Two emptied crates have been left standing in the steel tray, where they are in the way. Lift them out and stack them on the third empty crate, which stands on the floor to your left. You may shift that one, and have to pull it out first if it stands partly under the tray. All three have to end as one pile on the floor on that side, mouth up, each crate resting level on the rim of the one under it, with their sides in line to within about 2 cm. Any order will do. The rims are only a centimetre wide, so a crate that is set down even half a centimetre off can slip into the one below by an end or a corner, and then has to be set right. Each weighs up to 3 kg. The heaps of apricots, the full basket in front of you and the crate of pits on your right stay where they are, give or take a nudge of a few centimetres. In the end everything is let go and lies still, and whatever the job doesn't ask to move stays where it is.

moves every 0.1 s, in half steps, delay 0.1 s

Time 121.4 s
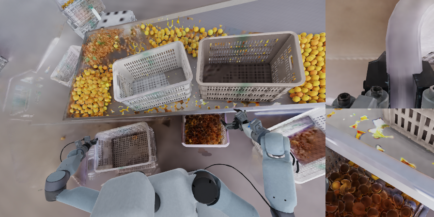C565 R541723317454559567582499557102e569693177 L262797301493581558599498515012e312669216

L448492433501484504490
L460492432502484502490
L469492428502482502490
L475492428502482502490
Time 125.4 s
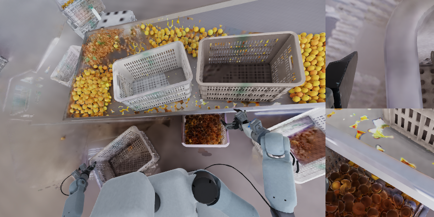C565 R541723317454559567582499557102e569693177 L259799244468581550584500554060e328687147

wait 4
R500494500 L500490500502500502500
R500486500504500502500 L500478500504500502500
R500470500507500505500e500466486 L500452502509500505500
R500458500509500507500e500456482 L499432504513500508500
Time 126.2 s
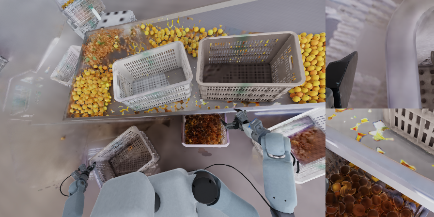C565 R541722317454558567582499558102e569693177 L259797243467580550584500555060e330687146

R506452501511502505500 L509410511517500510500
R506442503513502508500 L518396520519502512500
R503438504515502510464e494482485 L534392537519504510506
R503438508515504508464e496470485 L546396548517506510506
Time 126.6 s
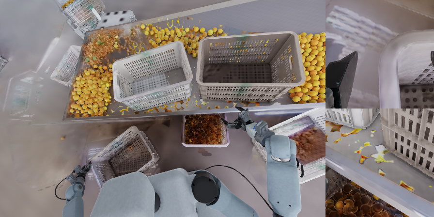C565 R540710317450548572582499557098e568689174 L261778245461571559584500555061e339687136

R507450509511506505473 L566402565513508508500
R503450510511506505492 L579410573511510505500
R503450510511506507500e497486494 L590412584511512505500
R501450510509506507500e499476492 L590414582509510505500
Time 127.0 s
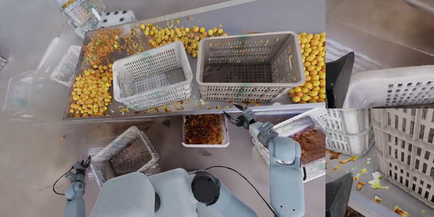C565 R541701319451540577584498554066e567686172 L271762255461564566586499552065e344688131

R503454510509506505500 L592412586510510503500
R500452512509506505500 L592410586512512503500e480488514
R502452512511506505500e499488496 L592410586511512505500e469480520
R500450512511506505500e499480494 L592416582509512507500
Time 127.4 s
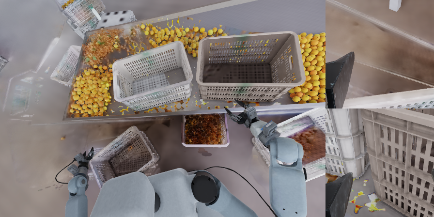C565 R541689322453531583587499550066e567685172 L290743272463558573589498546065e343688133

R501456510509506505500 L594416583509512505500
R500452512509506505500 L594414585509512505500
R500450512511506505500 L592412584509512505500e443484555
R498450512511506505500e502490500 L592412582509512505500e437474567
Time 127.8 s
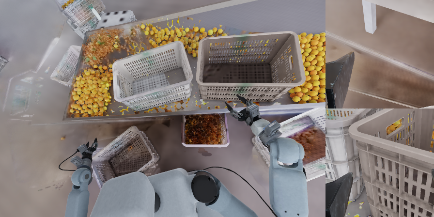C565 R542680325455523587589499546066e567683171 L307727288466552578591499541065e335687140

R491456523509506505500e509482509 L587416578509510505500
R488464535508508503500 L585420573509510505500
R471472557506508503500 L580424569507512505500
R461476572504508502500 L575428562504512502500
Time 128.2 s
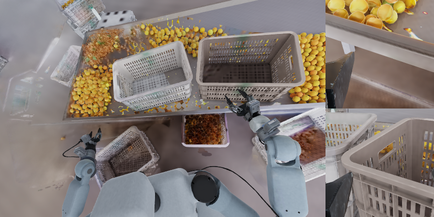C565 R541671331461515591592500540066e570682175 L323712303470547583594499535065e323682155

R444488594500506500500e559472594 L566434555502510502500
R438496609498508498500e564464619 L560436550502510502500
R431502616496510498500 L556440547502512502500
R431500618496510499500 L554440547500510502500
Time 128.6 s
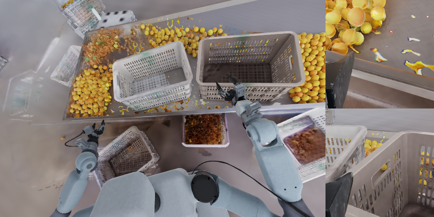C565 R532669351468515593594500533066e580678196 L337700313476547585596499528065e315675171

R432502620496510499500 L553442545500510500500
R436502623496510499500 L554440547502510500500
R438504623496510499500 L551442545500508500500
R440504625496512499500 L555442545500510502500
